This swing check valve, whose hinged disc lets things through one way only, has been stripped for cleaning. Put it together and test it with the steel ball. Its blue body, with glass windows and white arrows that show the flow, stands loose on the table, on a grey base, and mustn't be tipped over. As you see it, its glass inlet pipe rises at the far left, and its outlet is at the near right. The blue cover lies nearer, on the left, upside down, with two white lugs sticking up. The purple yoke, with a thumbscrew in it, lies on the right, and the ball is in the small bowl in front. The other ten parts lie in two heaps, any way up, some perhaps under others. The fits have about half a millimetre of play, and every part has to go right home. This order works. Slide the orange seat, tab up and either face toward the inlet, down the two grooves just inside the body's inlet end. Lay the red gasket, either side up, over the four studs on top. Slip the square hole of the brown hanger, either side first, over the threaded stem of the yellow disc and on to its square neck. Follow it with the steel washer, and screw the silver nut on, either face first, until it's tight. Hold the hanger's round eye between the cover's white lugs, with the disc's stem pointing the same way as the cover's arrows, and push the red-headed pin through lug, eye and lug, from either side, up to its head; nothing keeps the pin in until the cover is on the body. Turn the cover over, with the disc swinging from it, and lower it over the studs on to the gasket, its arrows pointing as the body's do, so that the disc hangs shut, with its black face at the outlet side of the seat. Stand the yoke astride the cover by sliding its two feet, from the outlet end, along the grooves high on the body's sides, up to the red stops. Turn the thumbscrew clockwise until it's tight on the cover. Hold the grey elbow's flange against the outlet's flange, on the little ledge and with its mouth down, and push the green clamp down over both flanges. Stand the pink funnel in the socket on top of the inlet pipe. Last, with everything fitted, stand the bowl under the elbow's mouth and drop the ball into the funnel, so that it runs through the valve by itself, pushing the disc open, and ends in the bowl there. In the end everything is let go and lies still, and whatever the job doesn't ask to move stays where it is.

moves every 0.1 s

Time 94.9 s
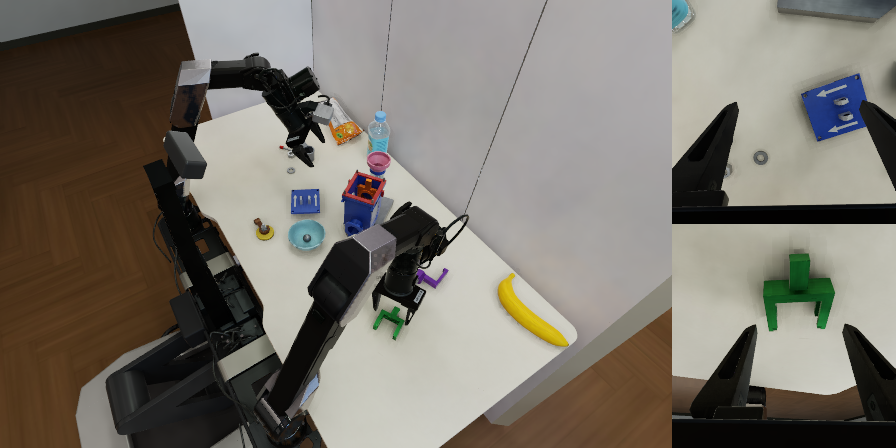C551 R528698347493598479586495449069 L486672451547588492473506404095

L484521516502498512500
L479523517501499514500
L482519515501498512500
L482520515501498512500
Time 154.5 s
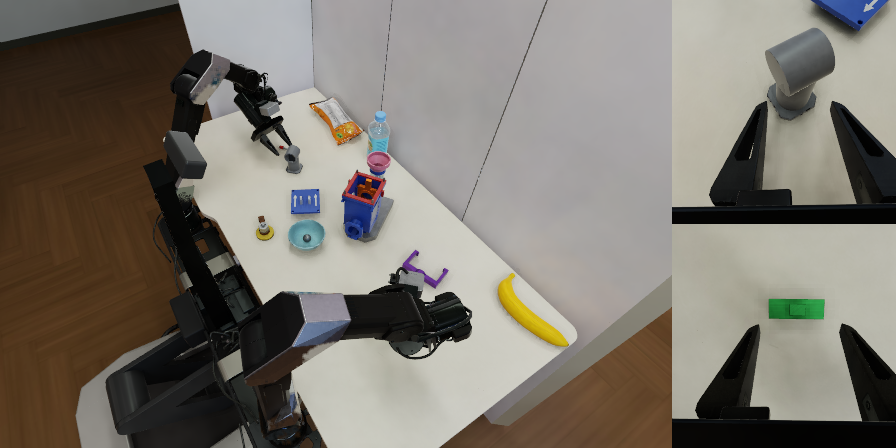C551 R531687336512586549597500476065 L460694481563552442432499426050

L504506496
L504507496
L504506496499500499500
L503505496
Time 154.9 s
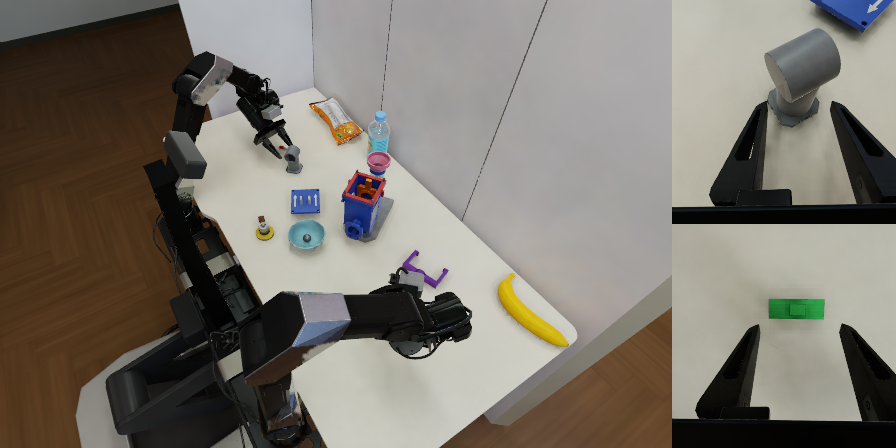C551 R531687336512586549597500476065 L462696480563550441432500427050

L501503498
hold
hold
hold
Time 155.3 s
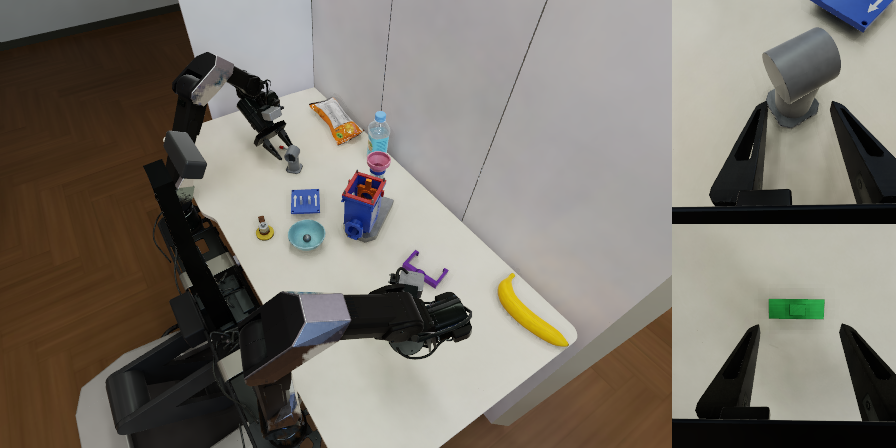C551 R531687336512586549597500476065 L462697479563550441432500427050

R501505502500500500463 L506504496
R501509504500501500463 L510508492
R499508503500501501478 L507506492
R499508504 L505504493
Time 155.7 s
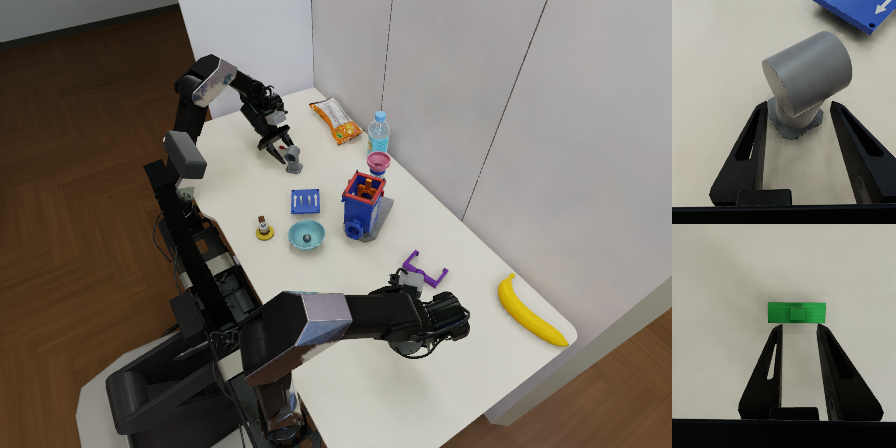C551 R532689337512586549597500476028 L465700477563550441432499427050

R501509505 L507504494
R500507504 L505502495
R499507503 L504502495
R500508504 L504502496
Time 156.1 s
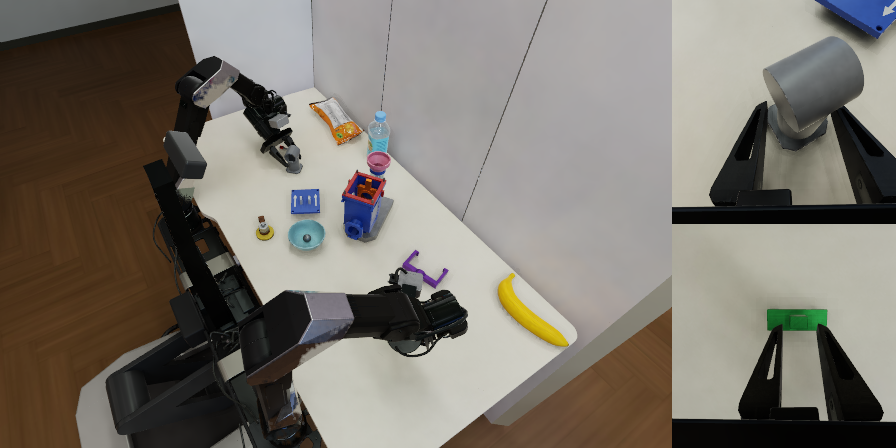C551 R532690339513586550597500476028 L466701476563550441432499427050

R500508504 L504502495
R500508504 L502500497
R500509504
R500509504
